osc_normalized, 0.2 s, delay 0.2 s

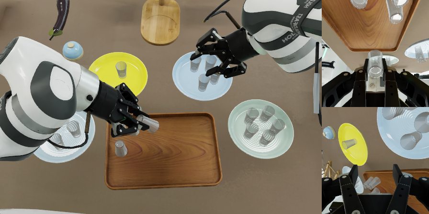R 509 -87 148, 6 65 -76, -30 -71 -63, 62. L 337 50 138, 3 -68 -73, 100 6 -2, 27. Camera -16 3 850, 49 1 -87, 6 -100 2

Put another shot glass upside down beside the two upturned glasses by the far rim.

[0.027, -0.046, -0.061, -0.149, 0.033, -0.034, -0.40, -0.041, 0.018, -0.080, 0.141, 0.017, -0.006, 1.00]
